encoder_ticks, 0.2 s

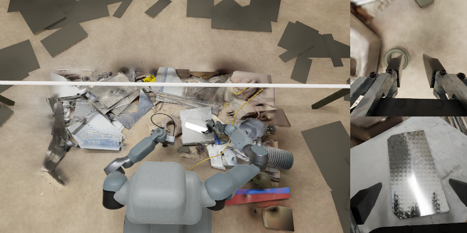R joints -17 39 -63 58 46 11 -33, 476 -268 85, 30 58 -76, 89 -45 1, 101. L joints 47 -70 20 -87 51 33 76, 323 23 80, -3 -14 -99, -98 18 0, 30. Camera 62 -46 1572, 32 1 -95, 1 -100 -1
1850,2490,1332,2706,2567,2172,1670,101,2585,1248,2273,1056,2629,2428,2916,30

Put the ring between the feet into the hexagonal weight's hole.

1825,2417,1339,2875,2611,2065,1793,101,2579,1257,2261,1069,2619,2409,2911,31
